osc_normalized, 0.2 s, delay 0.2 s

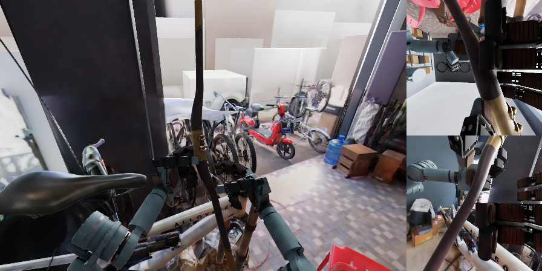R 439 -173 1325, 15 99 -9, -91 17 37, 109, tips -76 -55 120, -109 -178 111, -84 -191 107, -14 -82 61, 5 -92 53. L 474 -120 1406, -42 -87 24, 83 -48 -30, 32, tips -72 81 102, -78 128 113, -50 129 109, -12 82 60, 8 92 52. Base. Head -15 25. Camera 43 -13 1697, 87 -23 -44, -26 -96 -1

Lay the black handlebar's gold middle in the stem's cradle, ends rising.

[-0.002, 0.035, -0.004, -0.006, 0.000, -0.006, 0.10, 0.003, -0.017, -0.011, 0.028, 0.053, 0.000, 0.030, 0.063, 0.001, 0.000, 0.000, 0.000, 0.000, 0.000, 0.000, 0.000, 0.000, 0.000, 0.000, 0.000, 0.000, 1.00, 0.000, 0.000, 0.000, 0.000, 0.000, 0.000, 0.000, 0.000, 0.000, 0.000, 0.000, 0.000, 0.000, 0.000, 0.000, 0.000, 0.000, 0.000, 0.000, 0.000]
